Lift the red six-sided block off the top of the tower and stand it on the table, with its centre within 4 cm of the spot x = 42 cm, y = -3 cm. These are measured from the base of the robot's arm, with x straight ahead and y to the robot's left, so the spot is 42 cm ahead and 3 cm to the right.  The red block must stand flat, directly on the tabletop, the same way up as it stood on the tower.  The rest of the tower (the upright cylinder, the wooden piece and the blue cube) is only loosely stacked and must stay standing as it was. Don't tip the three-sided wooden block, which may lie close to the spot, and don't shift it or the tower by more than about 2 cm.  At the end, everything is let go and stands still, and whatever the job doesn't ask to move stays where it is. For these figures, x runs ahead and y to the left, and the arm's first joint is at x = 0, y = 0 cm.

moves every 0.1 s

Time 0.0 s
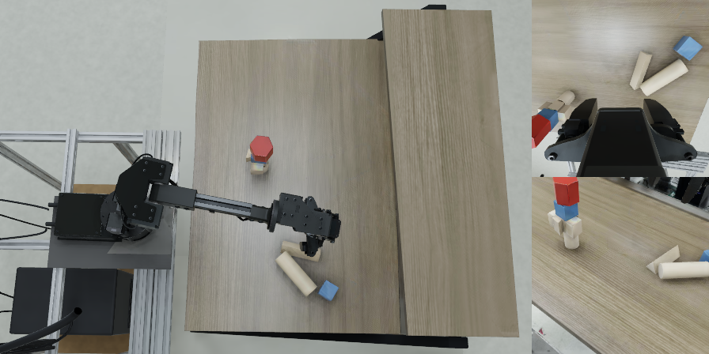C577 R517761290492599512498488599056

R493497513499501499500
R486494529498503499500
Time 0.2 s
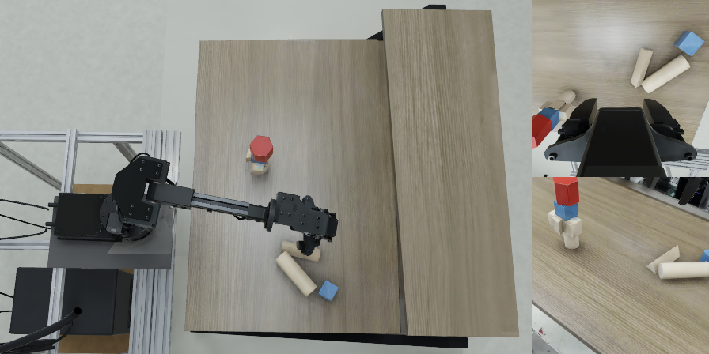C577 R515761292492599512502489599056

R484491535497502498500
R484491539497500497500
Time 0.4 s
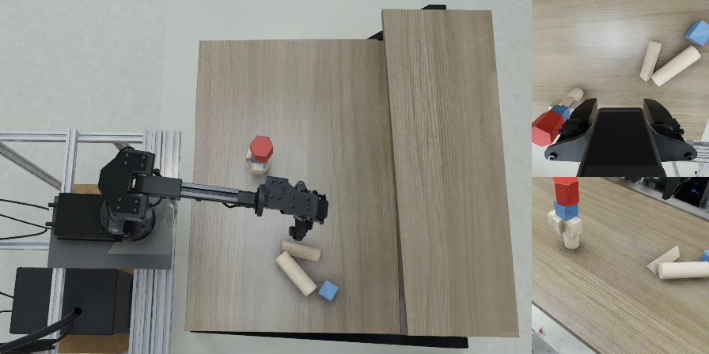C577 R512760298493599509504491600056

R483491540497500497500
R483491539498500498500
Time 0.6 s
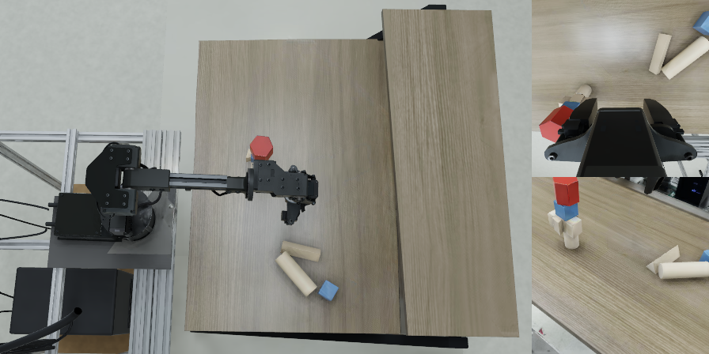C577 R509758304495600507507493600056

R483492539498500498500
R483494538497500497500
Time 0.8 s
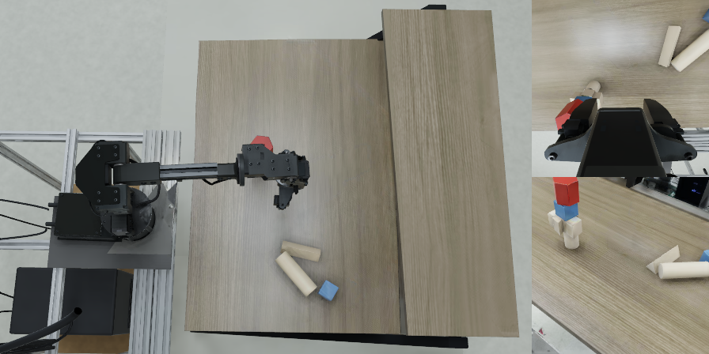C577 R506757311496600505509496599056

R483495536498500498500
R489496527
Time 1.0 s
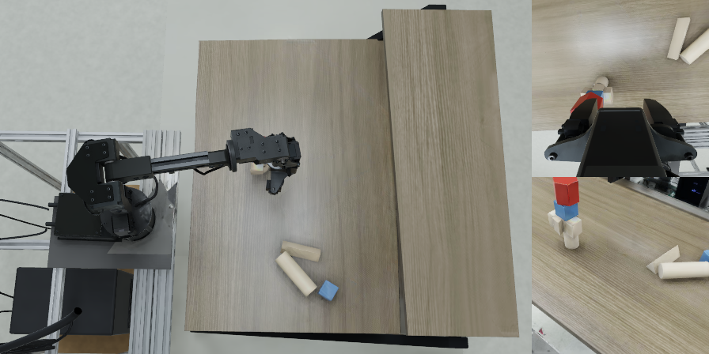C577 R503756316498600503510497599056

R491499522499498499500
R490501521498500499500
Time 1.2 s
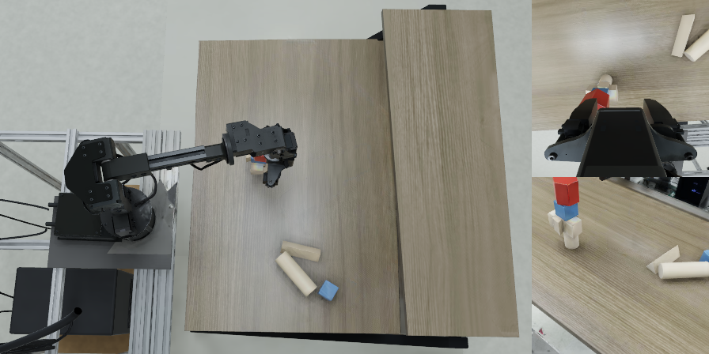C577 R501756319498600502511498599056

R490500520
R492500518500499499500
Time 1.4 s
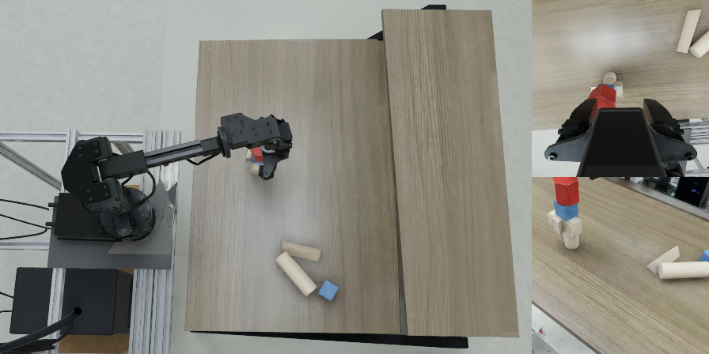C577 R500756322499600501511499599056

R493500515
R494500513499499500500
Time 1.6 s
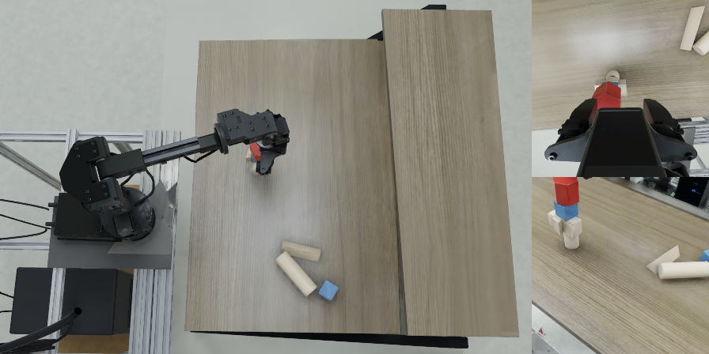C577 R499757324499600501512499599056

R495500512
R495501512500499500500
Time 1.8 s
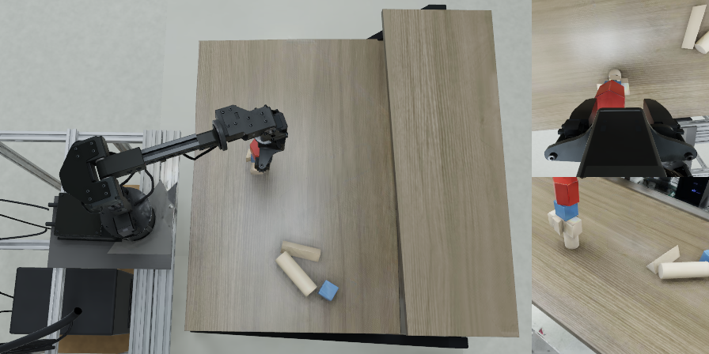C577 R498757325499600500512500599056

R494501511500500500500
R495501510
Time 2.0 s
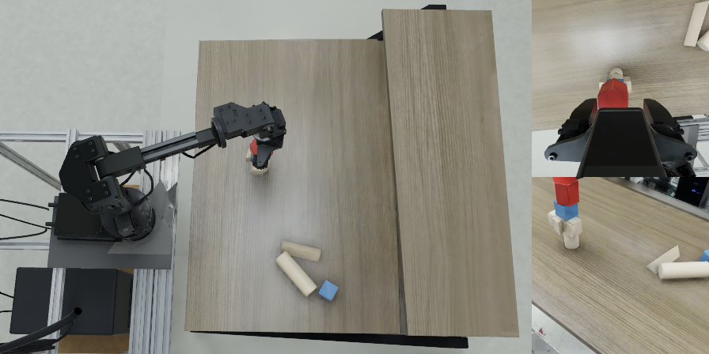C577 R498757327499600500513501599056

R496500508
R498500506
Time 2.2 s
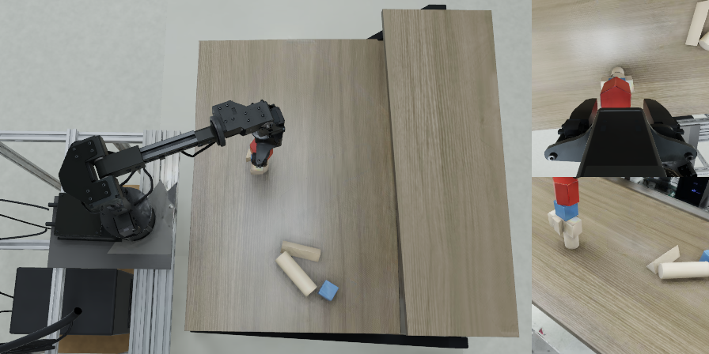C577 R497757327499600500513501599056

R498500505
R498500505
R498500504
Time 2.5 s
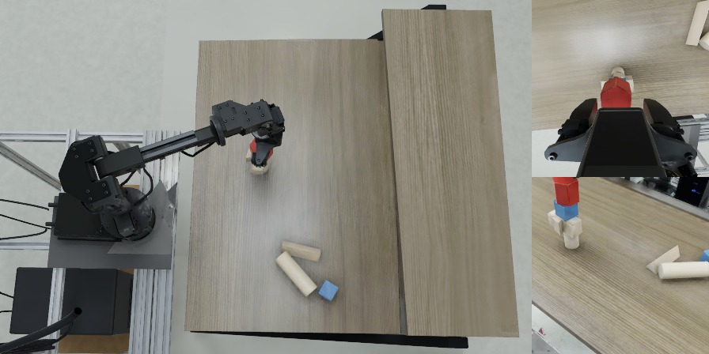C577 R497757327499600500513501599056

R498500504
R499499503
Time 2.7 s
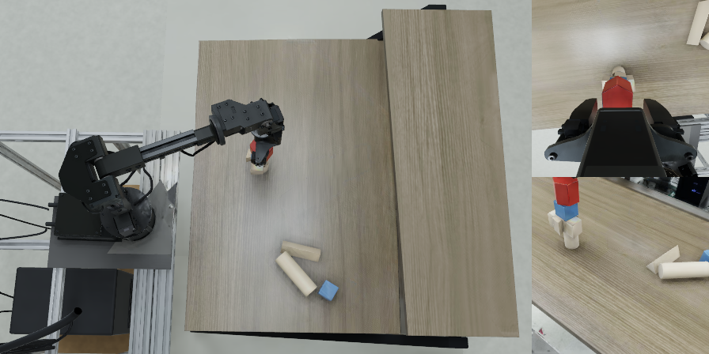C577 R497757328499600500512501599056

R500500502
hold
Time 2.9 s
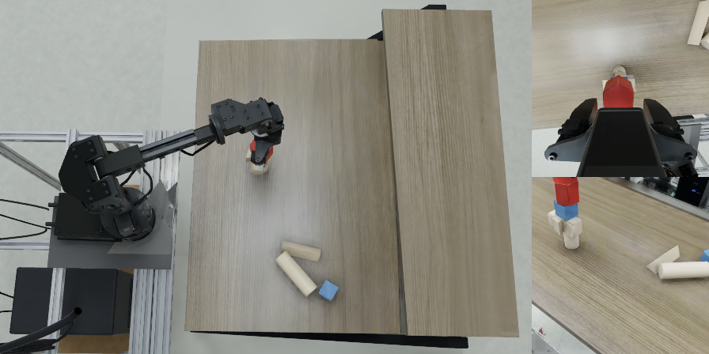C577 R497757328499600500512501599056

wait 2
R500509501
R500517501
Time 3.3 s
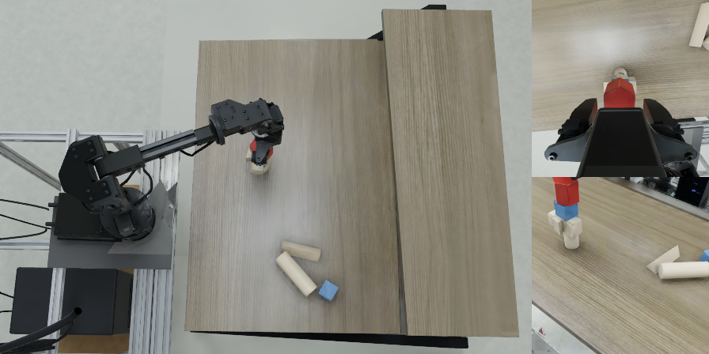C577 R497759328501600500512500599056

R498518500
R499515500
